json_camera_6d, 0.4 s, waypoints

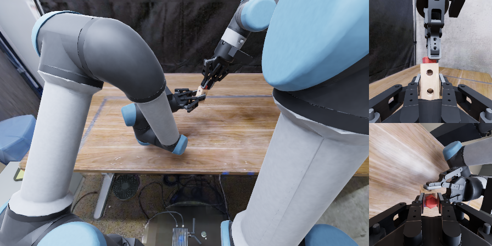R 89 -151 669, -44 76 48, -76 -4 -64, 23. L 59 -113 699, 91 -30 29, 42 65 -63, 29. Camera 630, -1 -69 -72
{"right": {"position": [0.089, -0.151, 0.669], "rotation": [0.472, 0.649, -0.597, -0.763, -0.039, -0.645], "gripper": 0.023}, "left": {"position": [0.059, -0.113, 0.699], "rotation": [-0.004, -0.696, -0.718, 0.419, 0.650, -0.633], "gripper": 0.029}}

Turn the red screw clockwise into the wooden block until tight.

{"right": {"position": [0.088, -0.153, 0.671], "rotation": [0.463, 0.651, -0.601, -0.767, -0.044, -0.640], "gripper": 0.046}, "left": {"position": [0.059, -0.114, 0.696], "rotation": [-0.008, -0.689, -0.725, 0.415, 0.658, -0.629], "gripper": 0.000}}
